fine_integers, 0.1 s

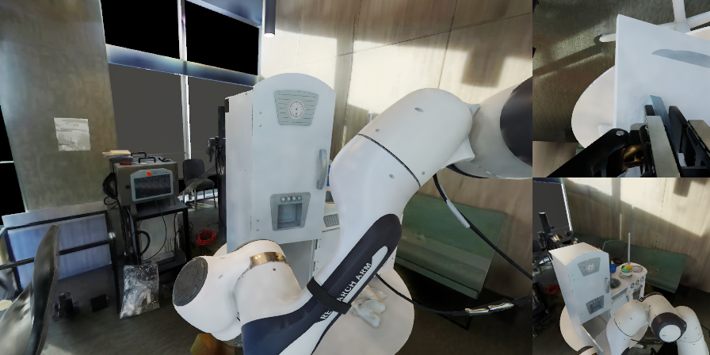R 410 294 241, 22 -54 -81, 93 37 0, 17. Camera 44 492 747, 88 -40 -24, -41 -91 3
40956,29363,24107,14546,21427,-4623,1732

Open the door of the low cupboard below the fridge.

41412,30715,24163,14503,21757,-4422,3561
